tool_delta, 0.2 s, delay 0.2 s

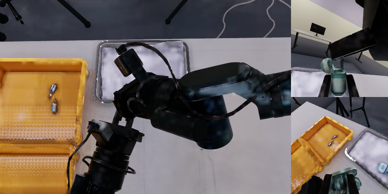R -50 559 246, -61 68 41, 70 22 68, 23. L -47 606 221, 28 -16 95, 88 -34 -32, 22. Camera 860, 0 92 39, 100 0 0

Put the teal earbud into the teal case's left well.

R497500501500500500494 L500500500500500500478
